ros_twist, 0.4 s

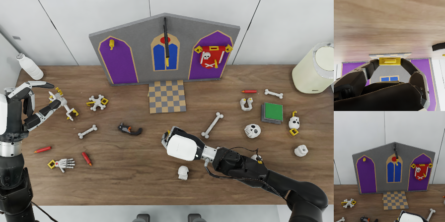R 414 -26 45, 82 14 -55, -12 99 6, 39, tips -10 126 179, -7 185 173, -12 129 110, -34 125 105, -51 127 109. L 416 283 356, 42 -89 -19, 43 1 90, 36, tips 54 127 171, 50 184 164, 41 131 105, 62 128 97, 78 128 96. Camera 149 0 849, 41 0 -91, -1 -100 0

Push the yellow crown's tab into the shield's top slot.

right_twist: {linear: {x: -0.054, y: -0.027, z: 0.040}, angular: {x: 0.31, y: 0.34, z: -0.04}}
right_gripper: {position: 0.000}
right_thumb: {thumb_x: 0.000, thumb_y: 0.000, thumb_z: 0.000}
right_index: {index_x: 0.000, index_y: 0.000, index_z: 0.000}
right_middle: {middle_x: 0.000, middle_y: 0.000, middle_z: 0.000}
right_ring: {ring_x: 0.000, ring_y: 0.000, ring_z: 0.000}
right_little: {little_x: 0.000, little_y: 0.000, little_z: 0.000}
left_twist: {linear: {x: 0.004, y: -0.098, z: -0.110}, angular: {x: 0.10, y: 0.24, z: -0.25}}
left_gripper: {position: 0.033}
left_thumb: {thumb_x: 0.000, thumb_y: 0.000, thumb_z: 0.000}
left_index: {index_x: 0.000, index_y: 0.000, index_z: 0.000}
left_middle: {middle_x: 0.000, middle_y: 0.000, middle_z: 0.000}
left_ring: {ring_x: 0.000, ring_y: 0.000, ring_z: 0.000}
left_little: {little_x: 0.000, little_y: 0.000, little_z: 0.000}
